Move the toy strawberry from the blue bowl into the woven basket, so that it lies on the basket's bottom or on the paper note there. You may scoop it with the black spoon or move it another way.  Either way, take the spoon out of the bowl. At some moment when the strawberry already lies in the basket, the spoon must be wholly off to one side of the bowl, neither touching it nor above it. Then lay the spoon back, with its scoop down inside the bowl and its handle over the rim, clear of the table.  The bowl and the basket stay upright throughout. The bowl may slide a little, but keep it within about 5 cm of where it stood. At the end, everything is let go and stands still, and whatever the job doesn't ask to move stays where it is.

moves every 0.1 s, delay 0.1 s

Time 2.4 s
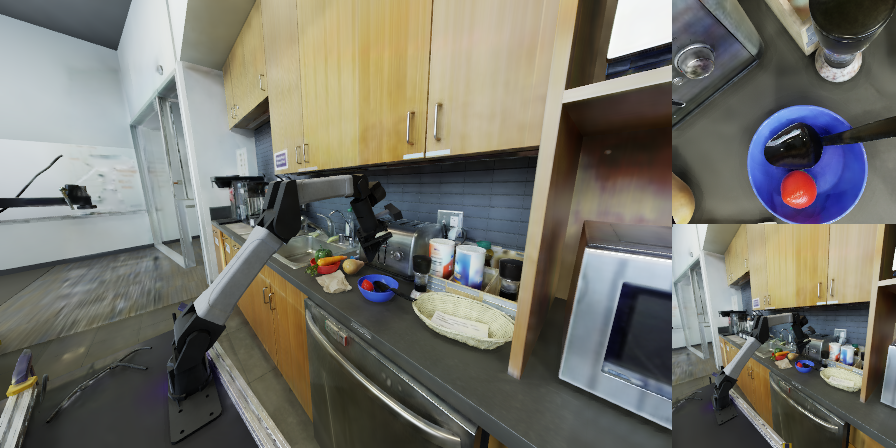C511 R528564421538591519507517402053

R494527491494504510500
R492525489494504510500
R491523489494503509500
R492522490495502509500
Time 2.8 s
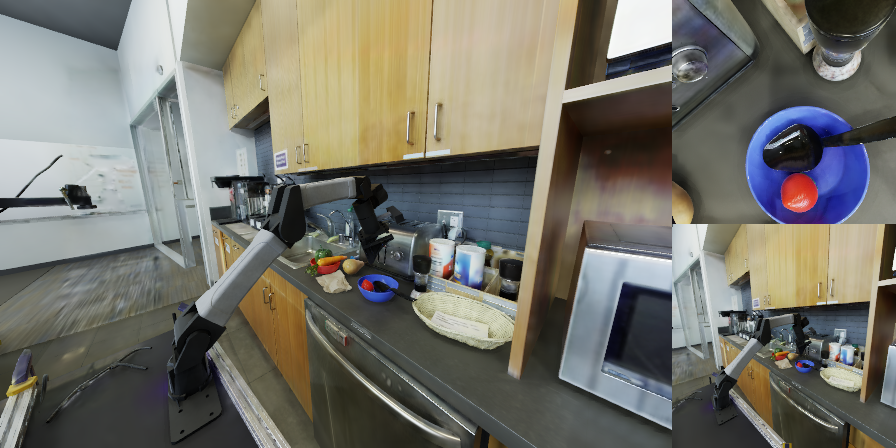C511 R528565421537591518505517402053

R493522491495502508500
R493522491495502508500
R494520492495502507500
R495515494497501506500
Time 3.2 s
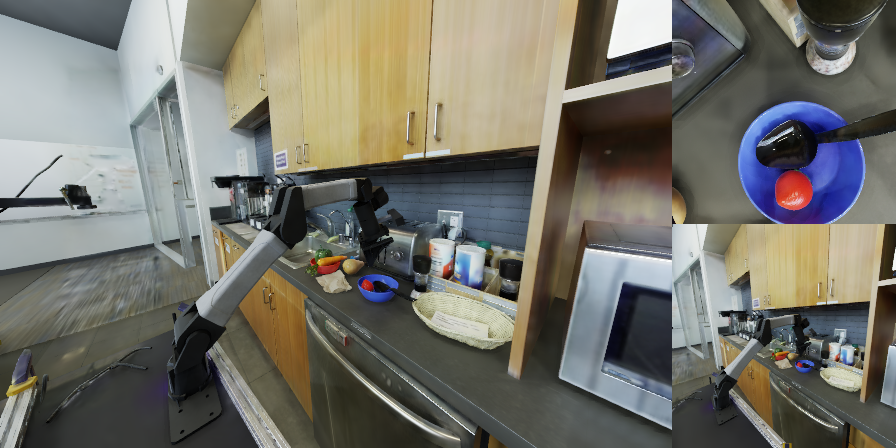C511 R527569419533593514503514401053

R496507497498500503500
hold
R500497501
R501496502
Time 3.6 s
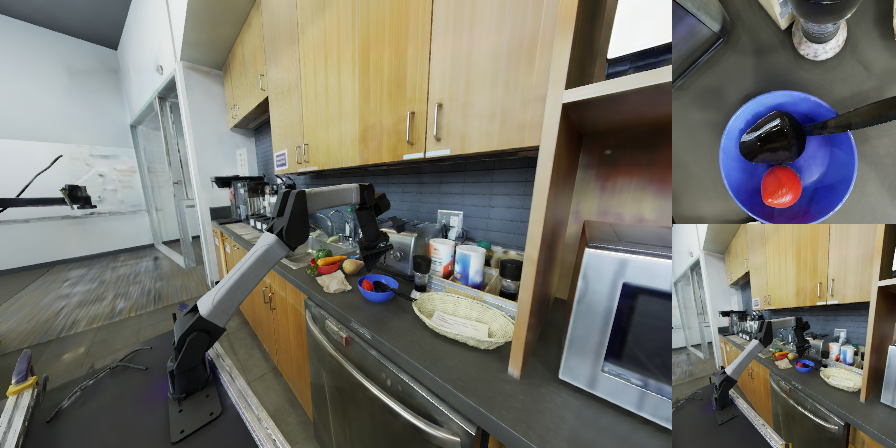C511 R526572418530595512502512401053

R501496502
R501496502
R500497502
R500498501
R500498501
R500498501
R500498501
R500498501
R500498501
R500498501
R501498501
hold
R501498500
R502511506
R504524511500499501500
R506536513
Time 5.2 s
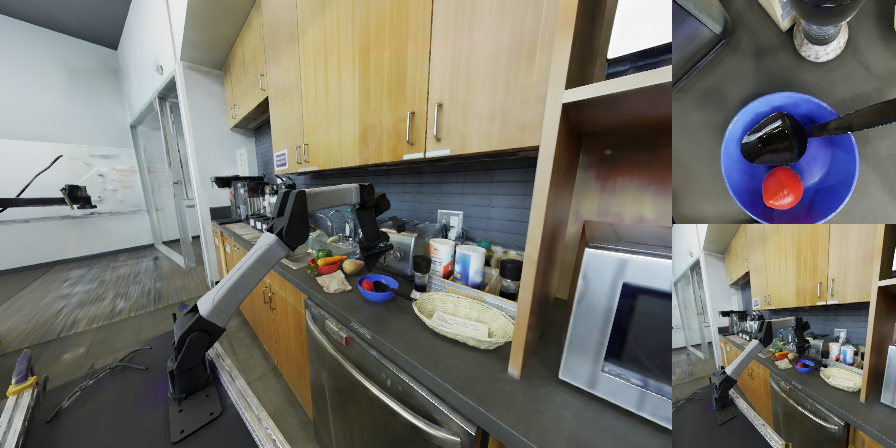C511 R526573418530595512502512401053

R507542513499499501500
R505544511498499502500
R502548509497499503500
R500545507498499503500
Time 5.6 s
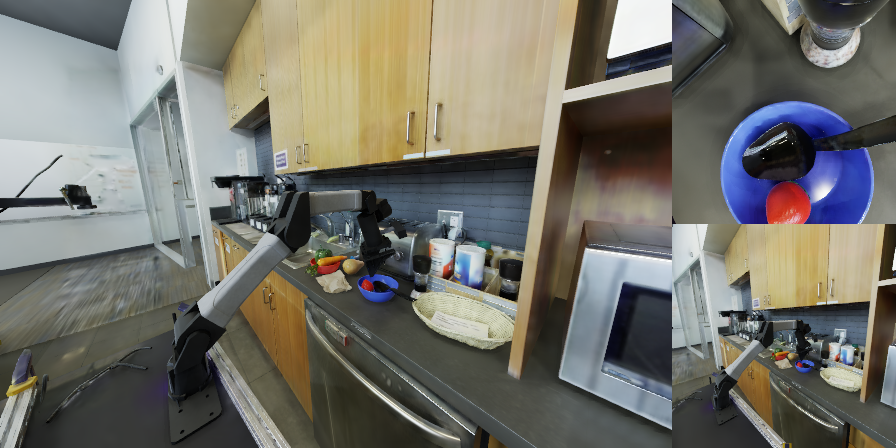C511 R529579420530594513502513401053

R500540507498499502500
R500535507
R502529508
R500529507
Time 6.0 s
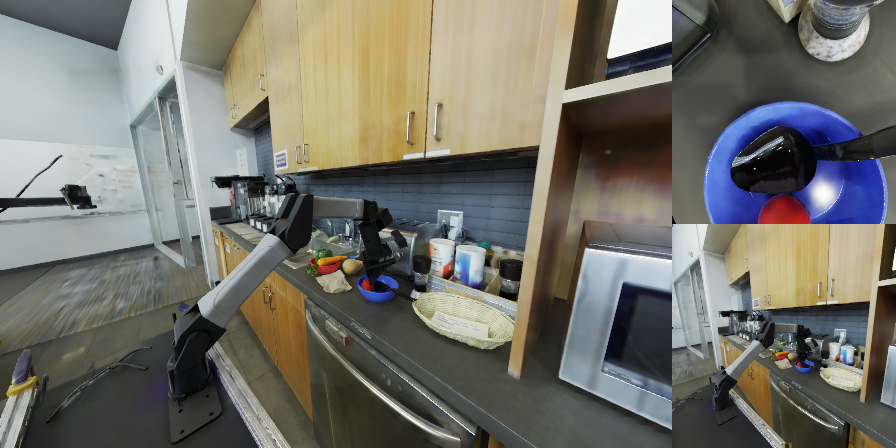C511 R529585421530595513502512401053

R499530506
R497532505498499503500
R497532505498499503500
R496533504497499503500
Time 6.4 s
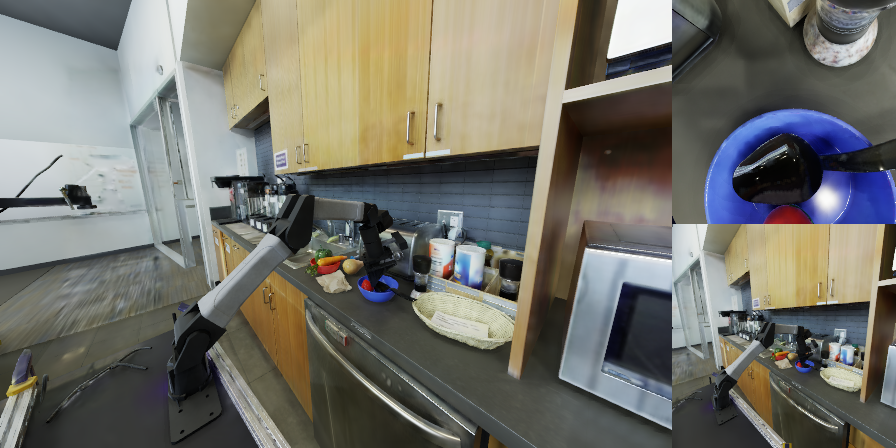C511 R530587422531594513502513401053

R495530503497499503500
R495528503497499503500
R495525502497499503500
R495523503497499503500
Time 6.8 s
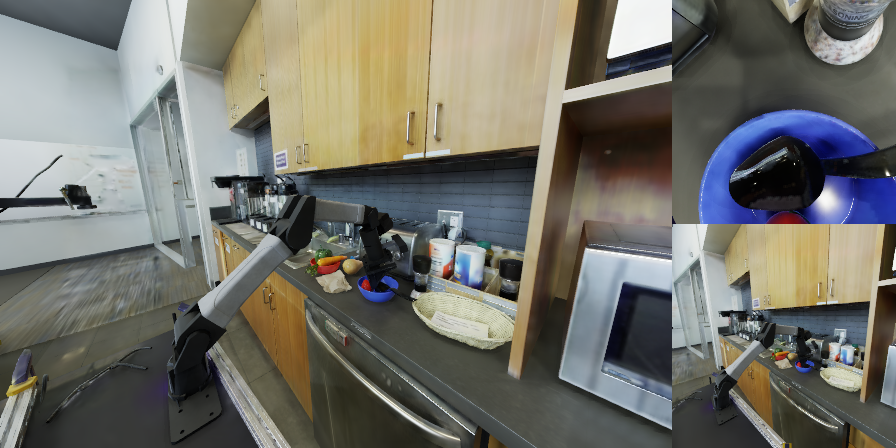C511 R530589422531594513502513401053

R495523502497499503500
R495523502497499503500
R495520502498499503500
R497513501
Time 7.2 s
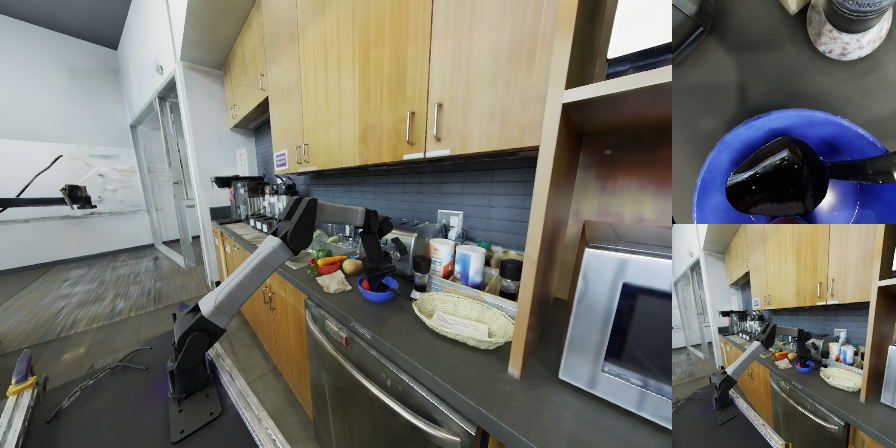C511 R529593422529595512503512401053

R499504500
hold
R501498500
R501498500
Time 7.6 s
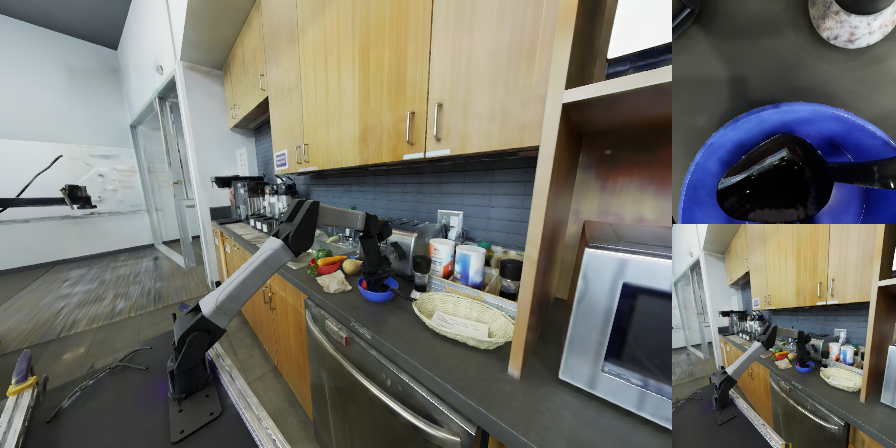C511 R529595422528595511503511401053

R500498499
R501497499
R501497499
R501496499
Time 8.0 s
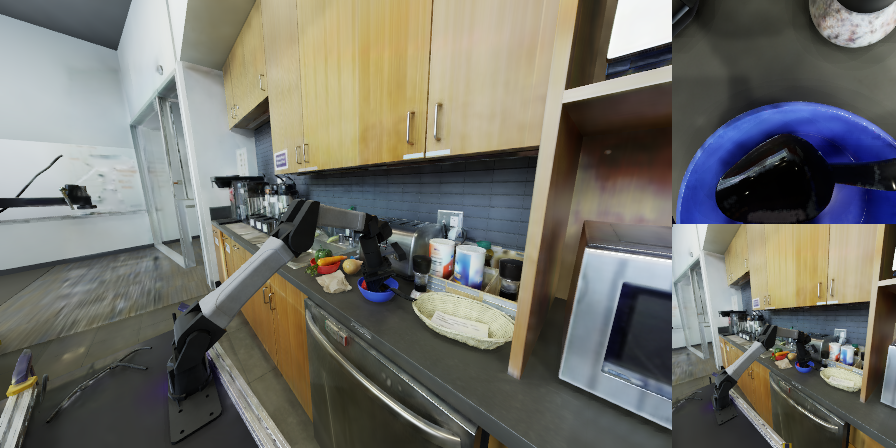C511 R529596422528595511503511401053

R501496499
R501496499
R501496499
R501496500
R501496500
R500496500
R500496500
R500496500
R500496500
R500497500500500499473
R500497500500500499473
R501497499500500499485
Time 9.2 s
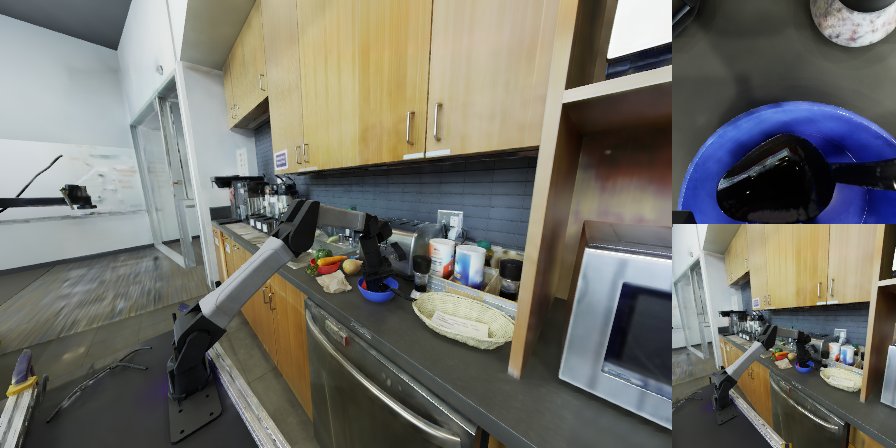C511 R529596423528595512503511401041

R501497499500500499487
R501497499500500499487
R500497500500500499487
R499480500
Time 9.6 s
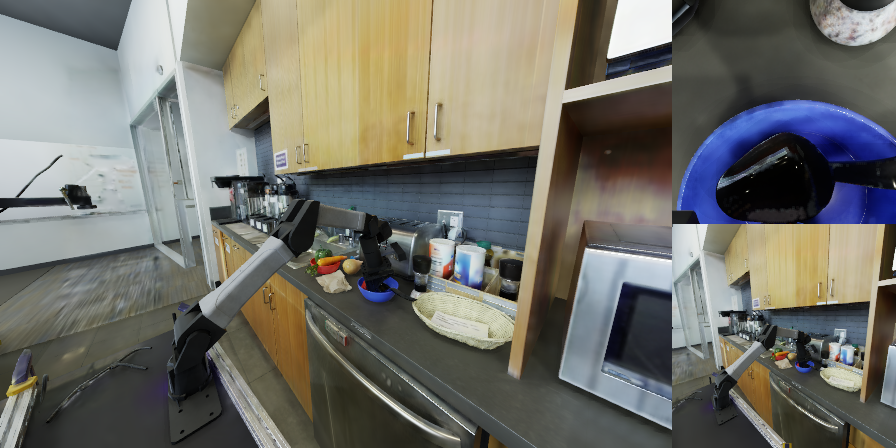C511 R528596422527595512503511401041

R498463499
R498443497501498497490
R498427495501495494490
R505429482499490491490
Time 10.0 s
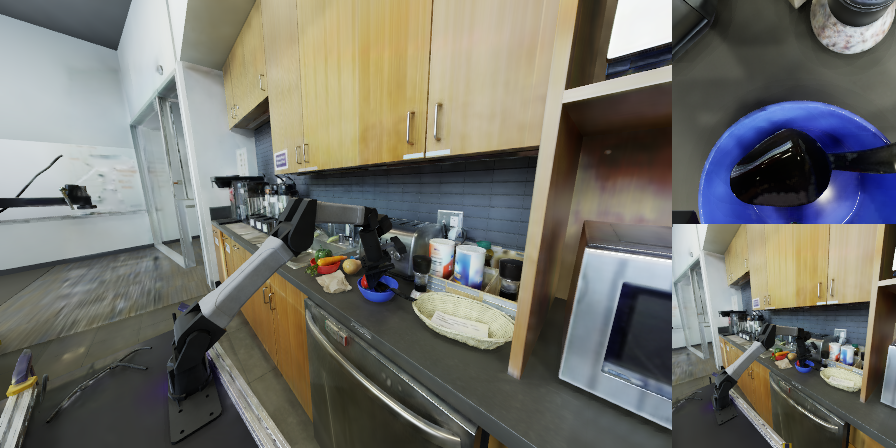C511 R529585423530594514504513401041

R513438468497485490490
R521463459494483491490
R529484454492484492490
R532498455492485494490
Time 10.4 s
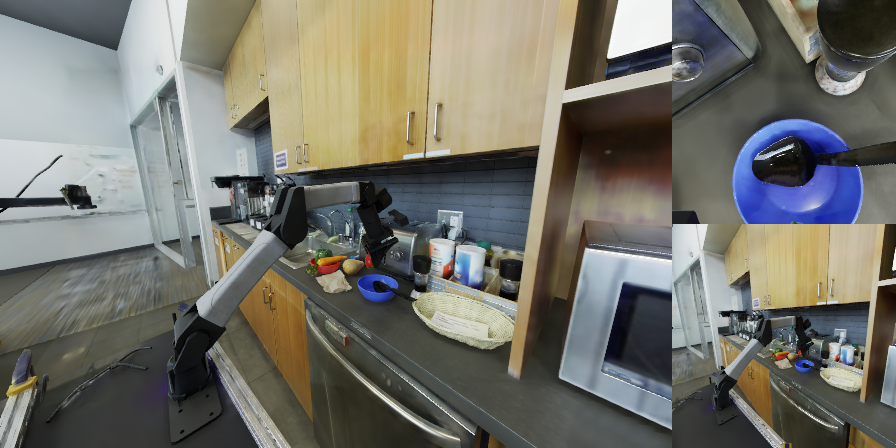C511 R535567415539590518519511402041

R531504461493484494490
R532504467495482493490
R532501472496482492490
R535498473498482490490
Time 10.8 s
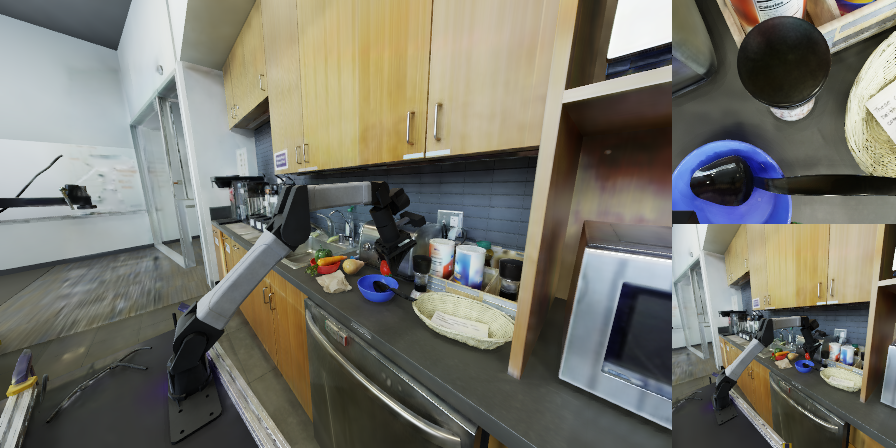C511 R544570402540590516531504405041

R537497472499482489490
R536498472499482489490
R538500473499482488490
R539501474499482488490
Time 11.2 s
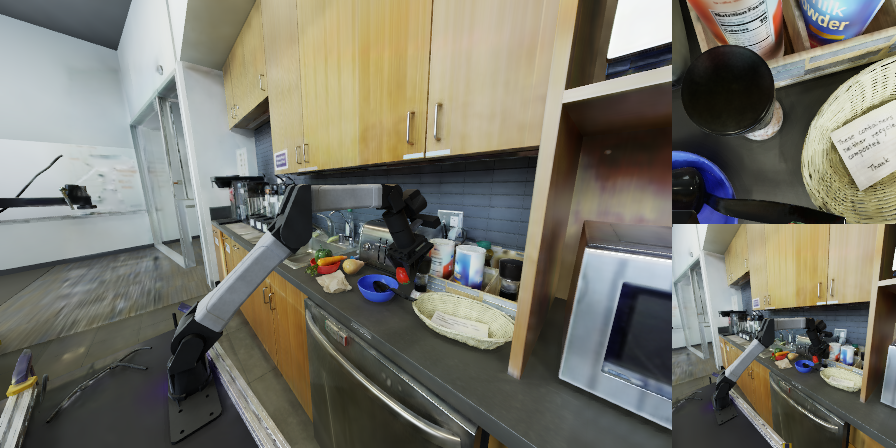C511 R554571391544587521544499410041

R539501477499482488490
R541504478499482488490
R540510479498483489490
R539515482498484490490
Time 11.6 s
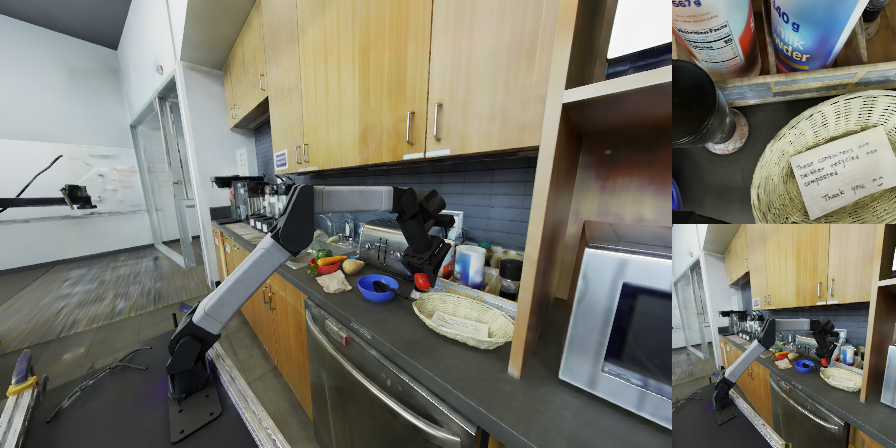C511 R563569382550583527556493417041

R534520488498486492490
R530526492498488495490
R525528495498489497490
R523527496499490497490
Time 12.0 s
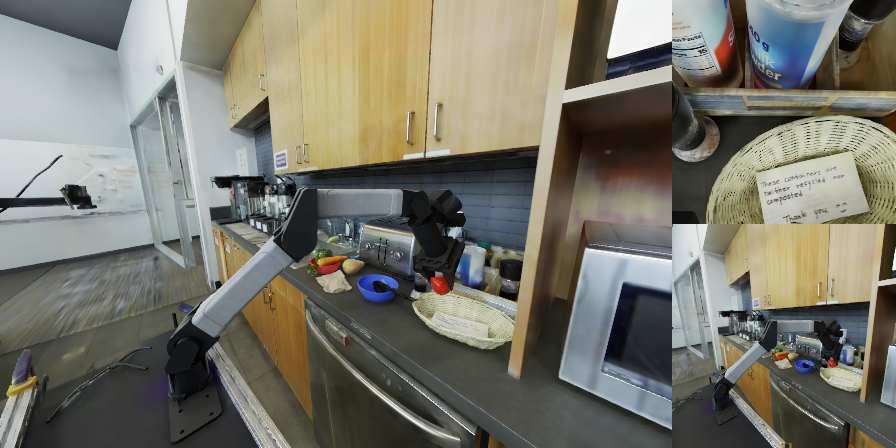C511 R571570378553579531563487423041

R520525495499492498490
R518522495499494498490
R518522495499495498490
R516523496499495499490
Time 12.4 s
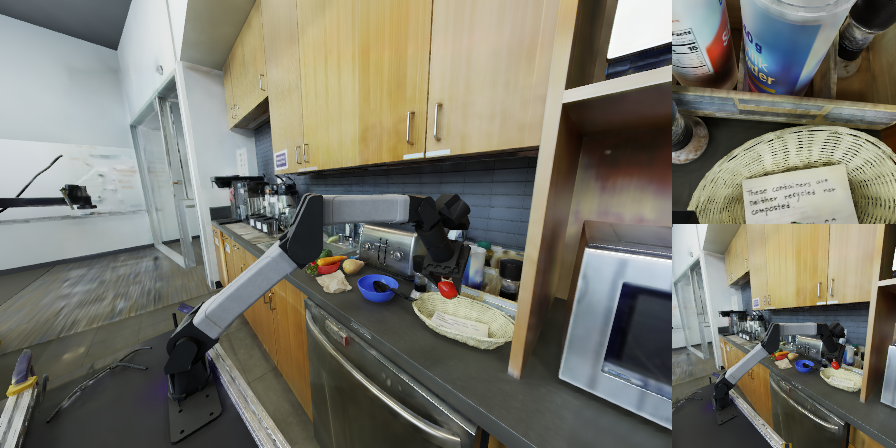C511 R574572376553578533567485427041

R516524496499495499490
R516525495499495499490
R512524495499496500490
R511522497
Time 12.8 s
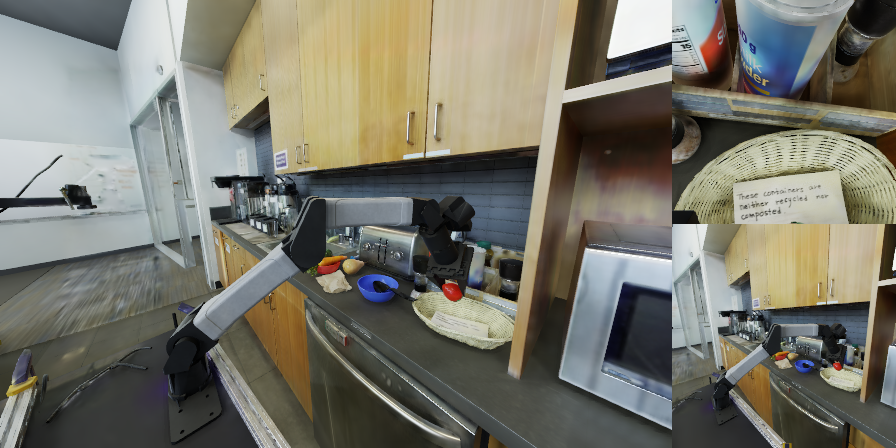C511 R576573375554577535569484429041

R510521499
R510520500
R509520500
R509521500
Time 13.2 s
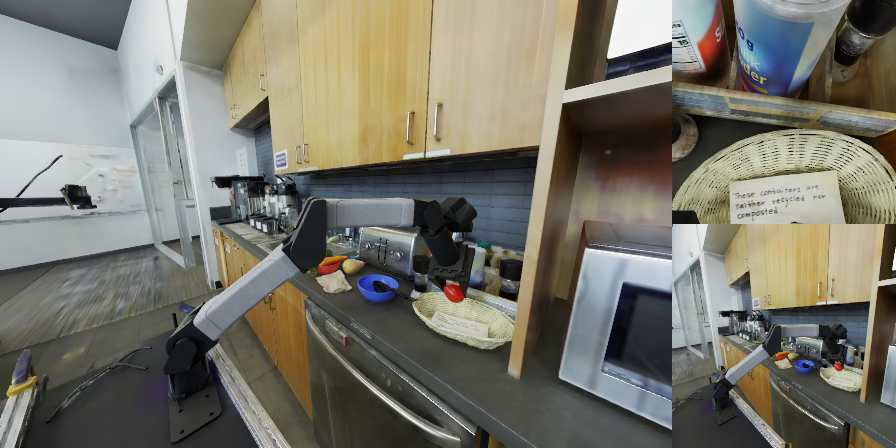C511 R577573375554576535569483430041

R506521499
R503516498
R502508498
R501499499
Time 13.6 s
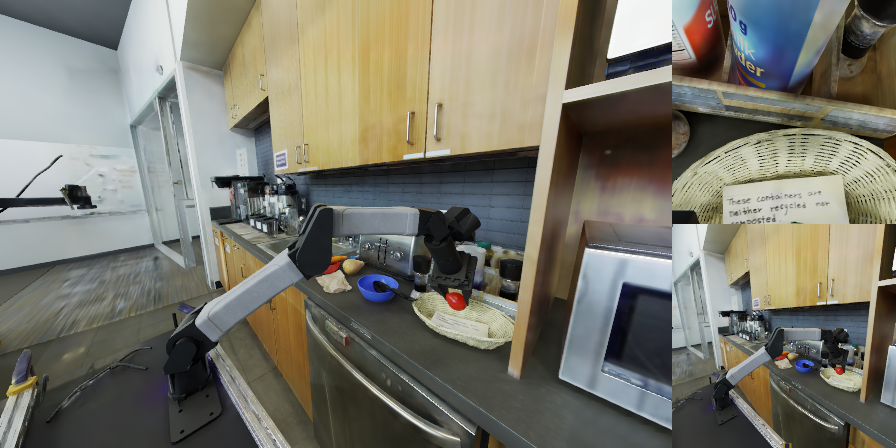C511 R578579375552578535570484431041

R501494501
R500495501
R500495501
R500495501
R500495501
R500496501
R500496501
R499497501
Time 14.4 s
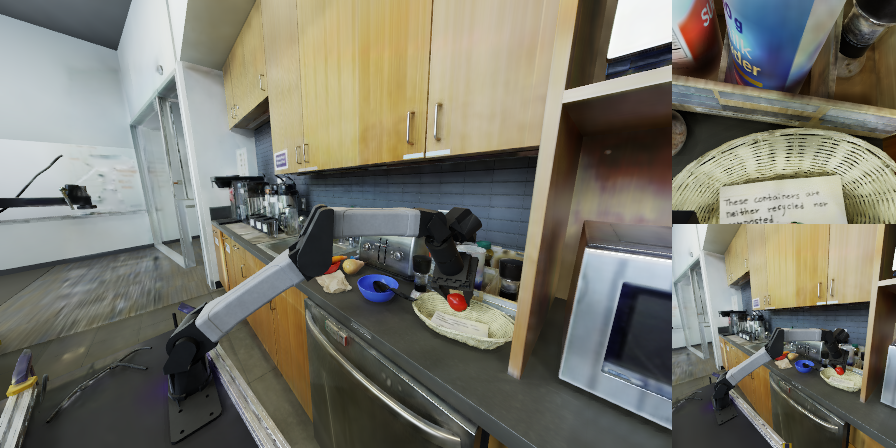C511 R579578374553577535570484431041

R499498501
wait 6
R501510499
R503518499
R505524500
R504528500
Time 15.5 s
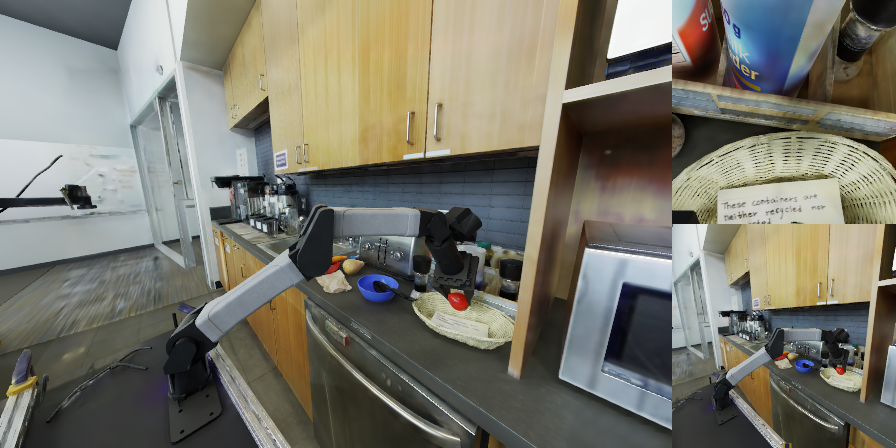C511 R580579375554577535570483431041

R503526500
R502529499
R502530499500501502490
R502532499
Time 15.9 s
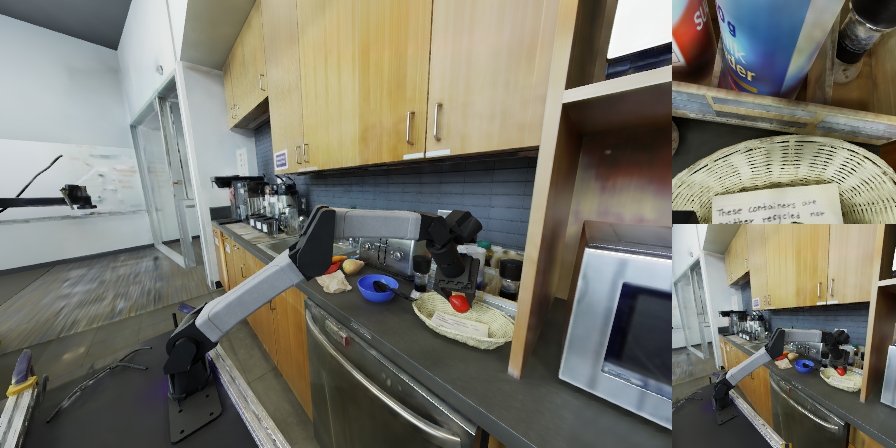C511 R581580375555575536570482431041

R501533498
R501531498
R501532498
R500534498499501503490
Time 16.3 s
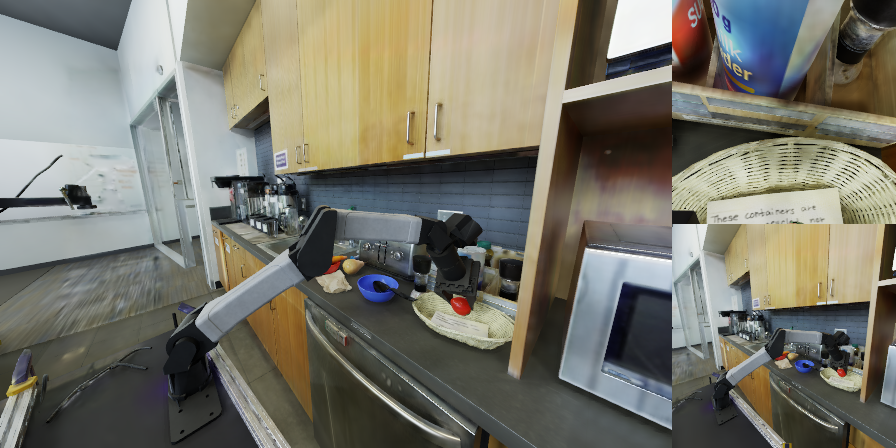C511 R582582375556574536570481431041

R498533497499501504490
R498531497499501504490
R498528497499501504490
R498528497499501504490
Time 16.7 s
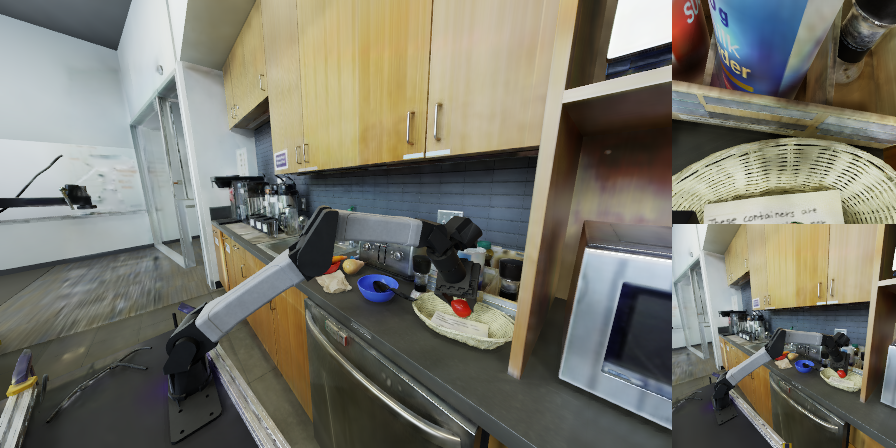C511 R582583375556574536569481431041

R497528497499501504490
R497528497499501504490
R496527497499501505490
R497520497499501504490
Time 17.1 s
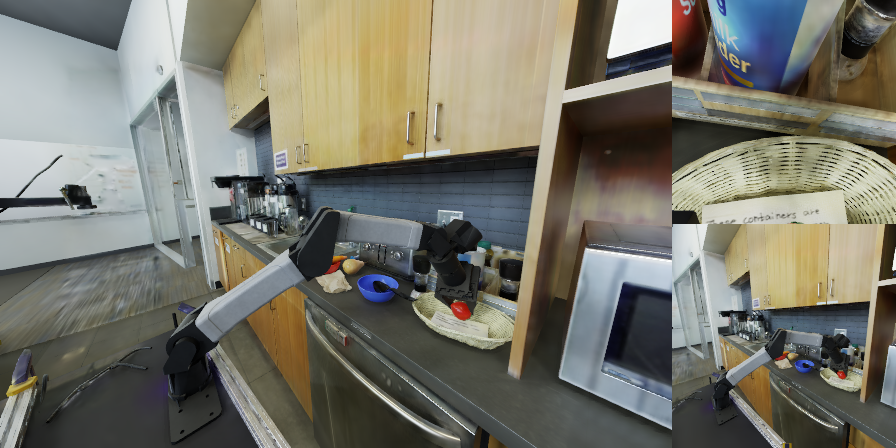C511 R582588375555576536570482431041

R499510498
hold
R501496498
R501496498
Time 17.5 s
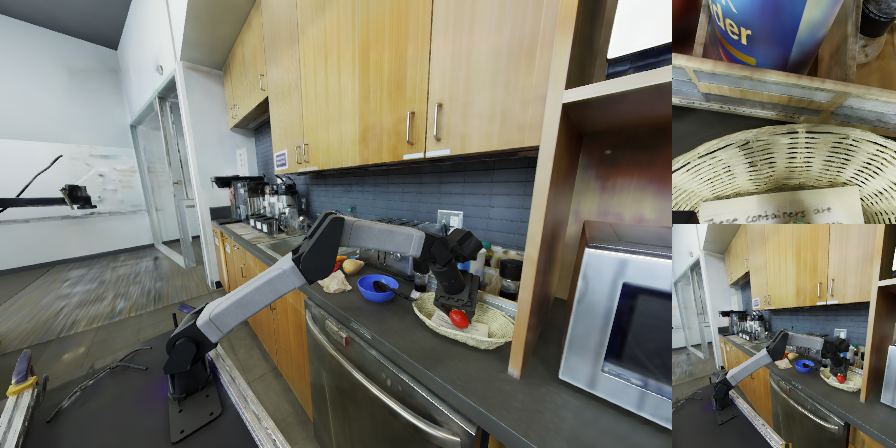C511 R581591375553577535570483431041

R500496498
R500496498
R500496499
R500496499
R500496499
R500496499
R500496500
R500496500
R500496500
R500496500
R500497500
R500496500
R500497500
R500497500500500500519
R500497500500500500519
R500497500500500499515
R500497501
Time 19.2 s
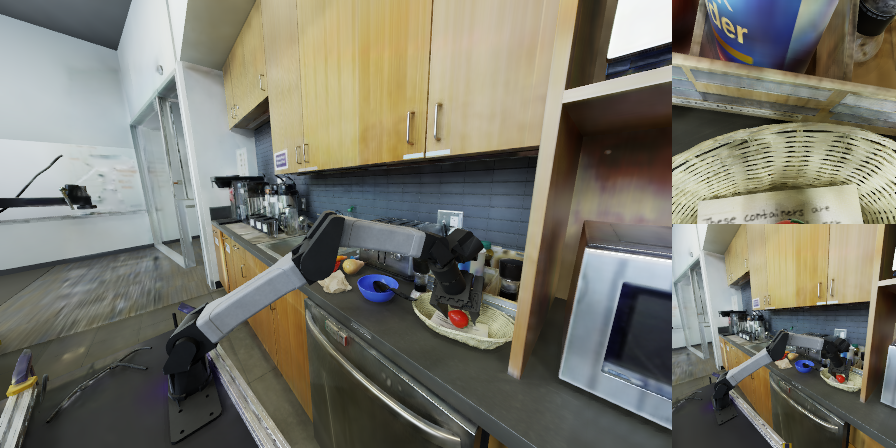C511 R581591375553577535570484430059

R500497501
R500497501
R500497501
R497481498
R493465496501500498500
R490455495498495497500
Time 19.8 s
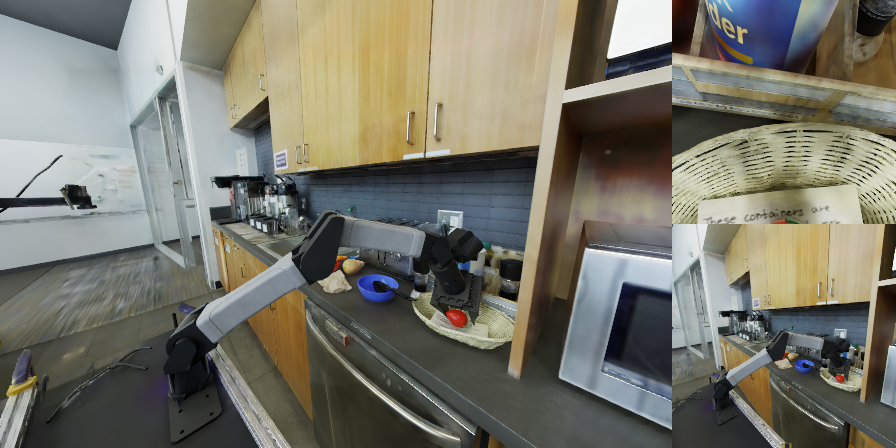C511 R581590375553577535570484430058

R489449494494490495500
R486454497489484495500
R483463500486480497500
R477472506483477499500
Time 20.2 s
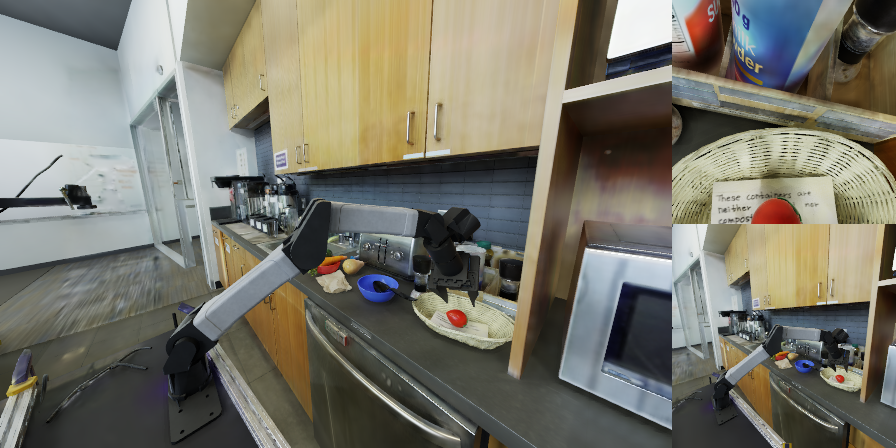C511 R578576373554576535575476438058

R472477510482476500500
R466482518481474501500
R464484525481473501500
R464488526481473501500
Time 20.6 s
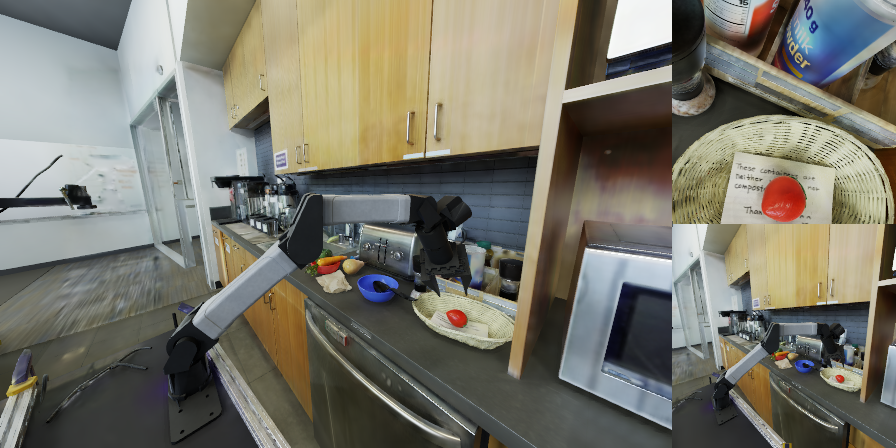C511 R572570376547582534585468459058

R464494522481474503500
R464499518480475504500
R464502516480476504500
R464500516480475503500
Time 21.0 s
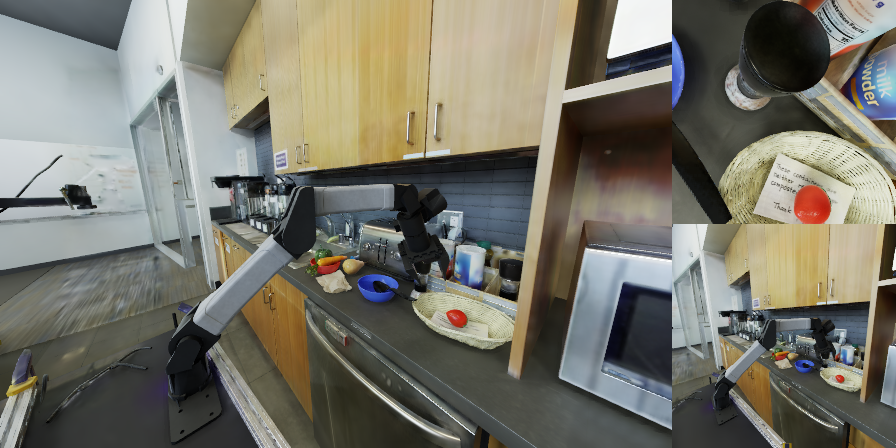C511 R562568383538587530592464485058

R463496517480475502500
R467493517482476500500
R471493514484478500500
R476495511486481500500
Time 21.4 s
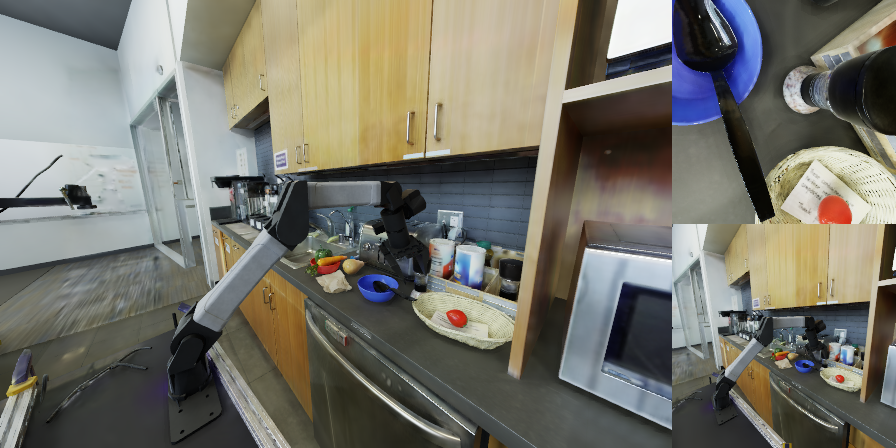C511 R552567389532592523593465511058

R485498506490486500500
R486500504491488500500
R487500504492489501500
R486498506492489500500
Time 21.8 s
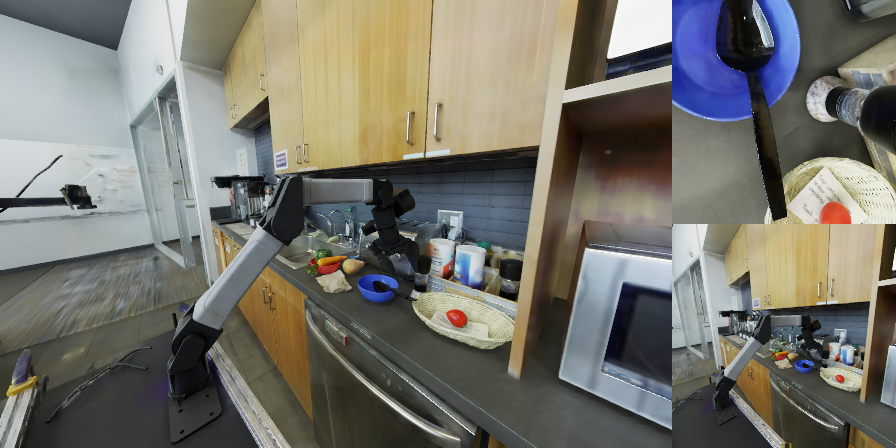C511 R549567390530594519591467523058

R487496509493489500500
R486496510493490500500
R486496509493490500500
R487497507494490500500
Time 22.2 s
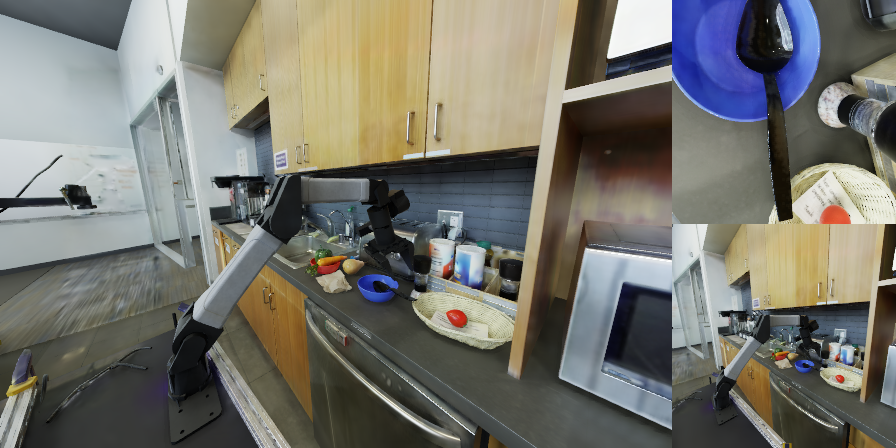C511 R547566392529594516589467531058

R489497505495492501500
R492498503496494501500
R494498503497495500500
R495497504498496500500
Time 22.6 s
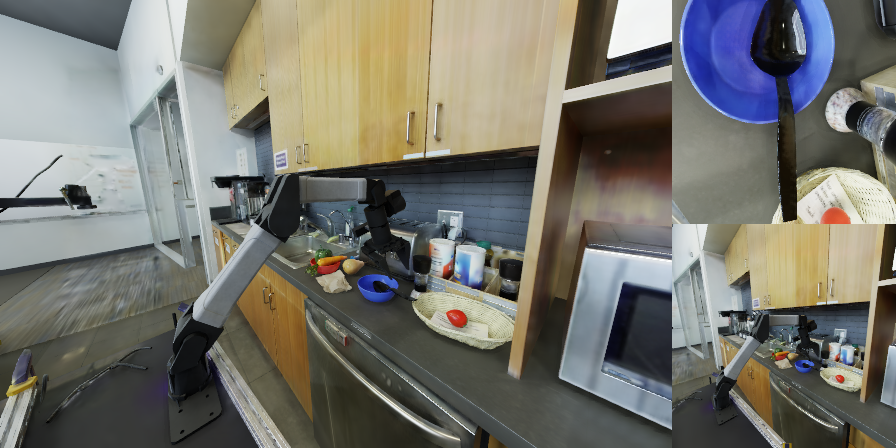C511 R545566392528595515589468534058

R495498504498496500500
R495498504498496500500
R496498503499497500500
R498499501
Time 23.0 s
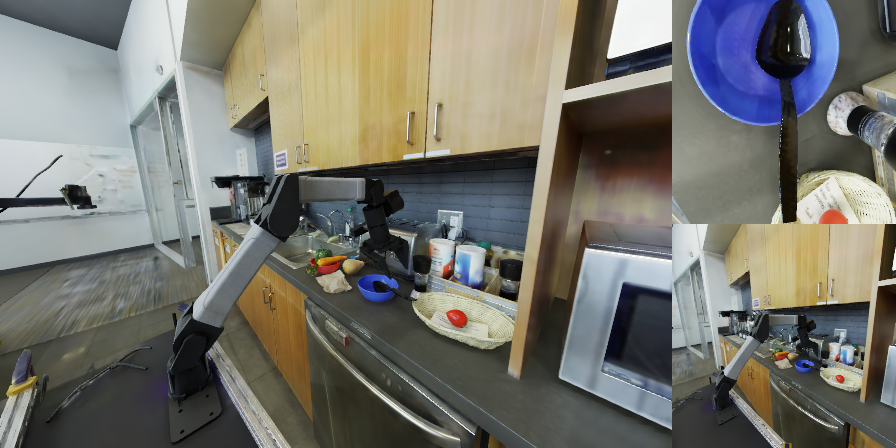C511 R544566394528595515587469538058

hold
R500502498
R500503498
R500502498
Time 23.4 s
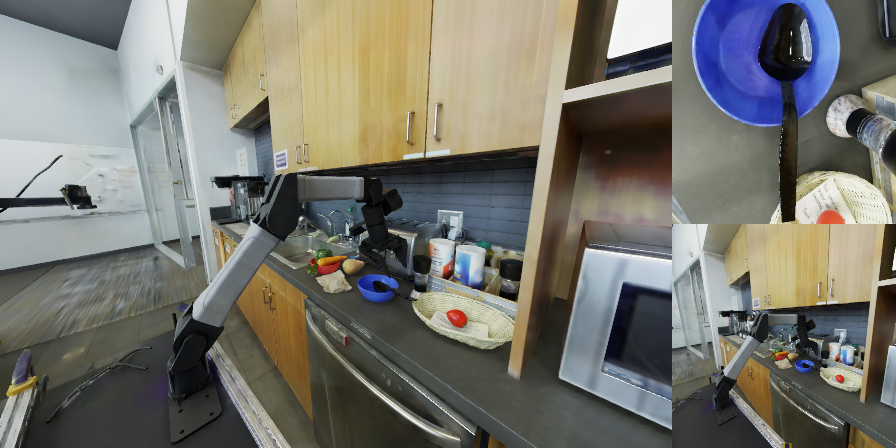C511 R544565394528595515587469539058

hold
hold
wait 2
R505514503
R508528507
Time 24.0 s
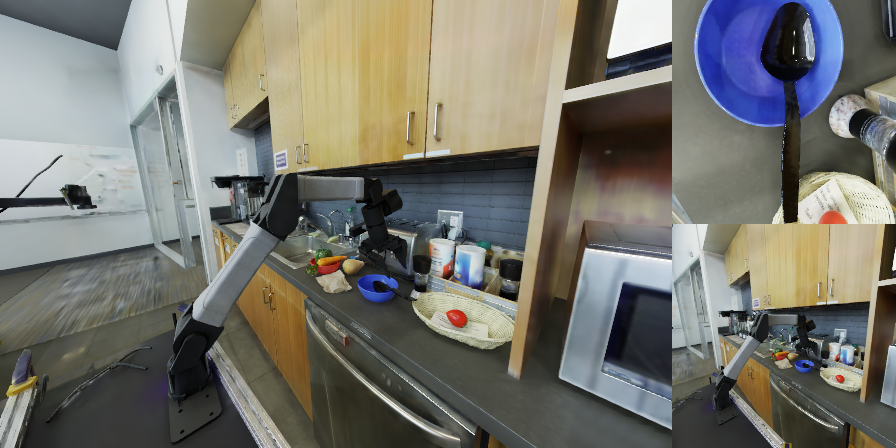C511 R543566393527595514587470539058

R513539510501501500500
R519541513502502498500
R522542515503502497500
R518540512
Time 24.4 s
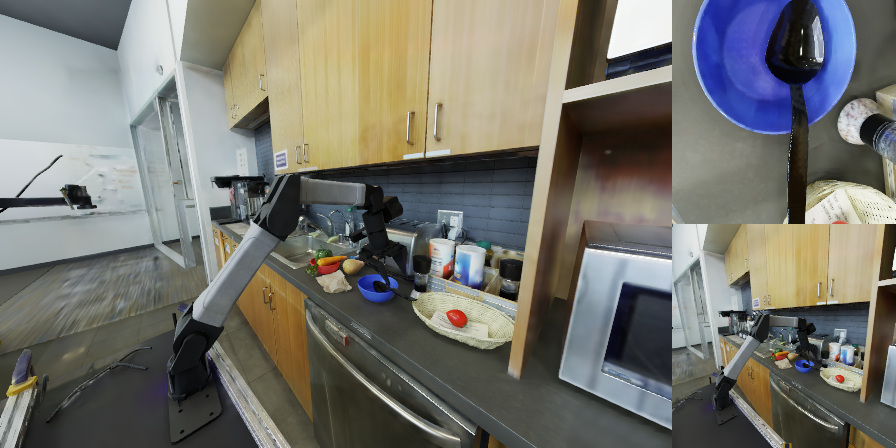C511 R545571394528595515587468539058

R514543510
R513540509
R514539509
R512537508
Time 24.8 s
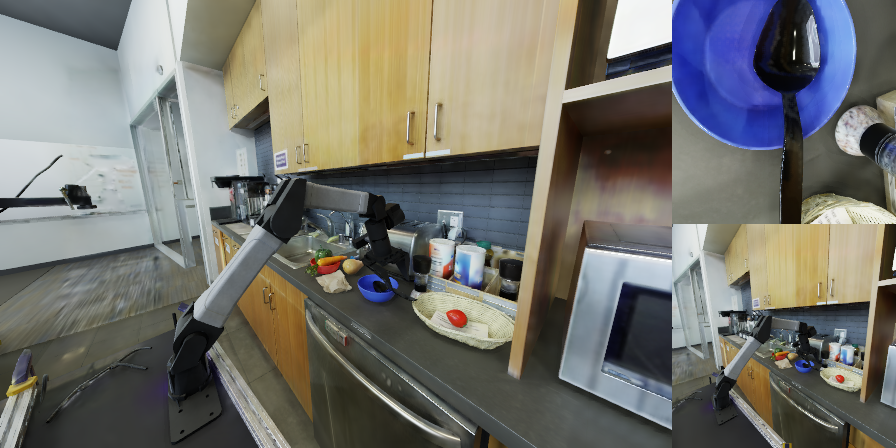C511 R547577396529595515586468538058

R511536506
R509535505
R509535506
R509535506
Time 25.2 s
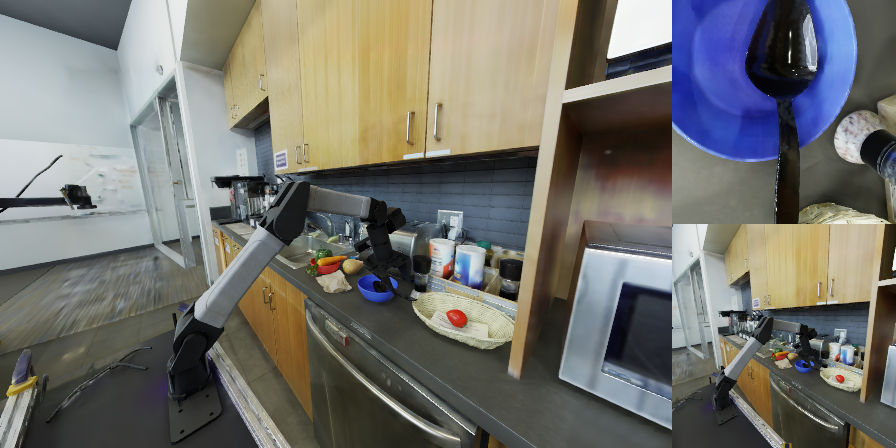C511 R548580397529594515586467538058

R509536505
R508534504
R507530504
R506528504
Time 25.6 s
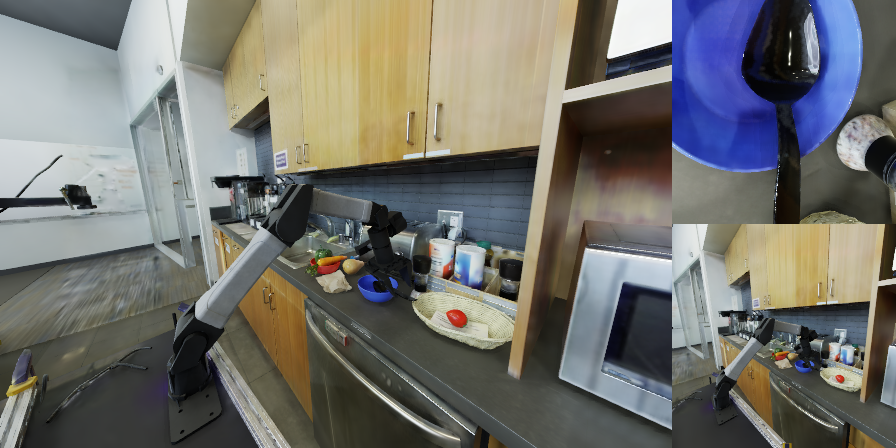C511 R549582397529594515586467538058

R505527504
R505528504
R504528504
R503525503
